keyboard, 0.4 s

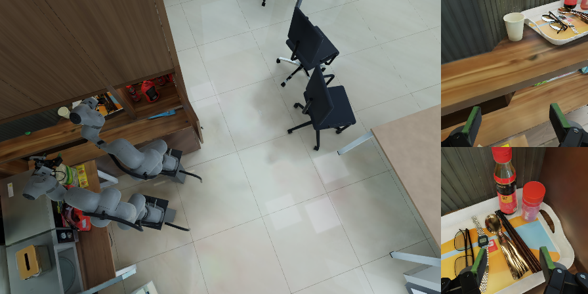R -837 1520 821, -6 67 74, 100 0 8, 74. L -1122 1606 452, -6 46 89, 100 5 4, 91. Camera 2121, 0 95 30, 100 0 0

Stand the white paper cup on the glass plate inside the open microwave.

L> d50 r5 w95 i5 e5 l3 x1
